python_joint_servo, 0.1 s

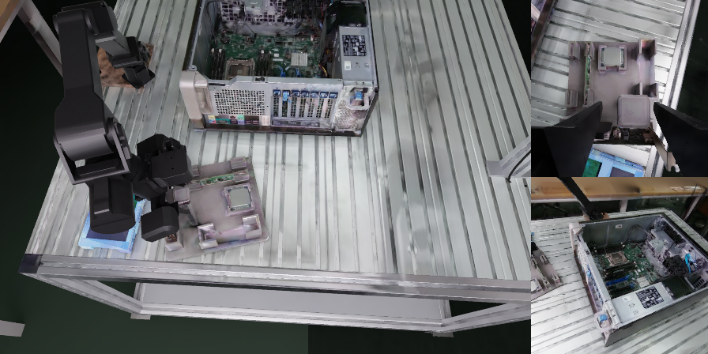R joints -33 127 118 -79 -25 -87, 406 -180 129, 26 34 -90, 81 -59 1, 59. Camera 710 -277 749, -31 34 -89, 74 67 0
arm.servo_j([-0.580, 2.216, 2.066, -1.385, -0.437, -1.517])
arm.gripper.move(0.059)

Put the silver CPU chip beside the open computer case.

arm.servo_j([-0.579, 2.219, 2.071, -1.391, -0.430, -1.516])
arm.gripper.move(0.055)
